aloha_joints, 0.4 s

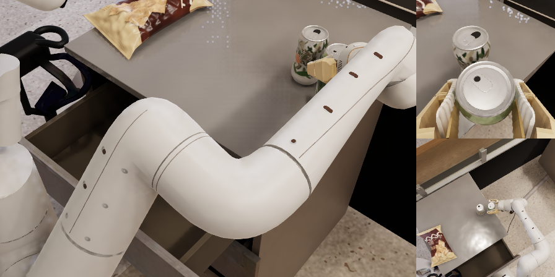R joints -24 33 19 54 33 66 -60, 613 -295 86, 55 60 -58, 73 -68 -1, 75. Camera -196 -593 758, 54 41 -74, 61 -79 0
[-0.411, 0.570, 0.333, 0.946, 0.571, 1.150, -1.054, 0.46]

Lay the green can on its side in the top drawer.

[-0.415, 0.538, 0.316, 0.910, 0.580, 1.194, -1.031, 0.21]
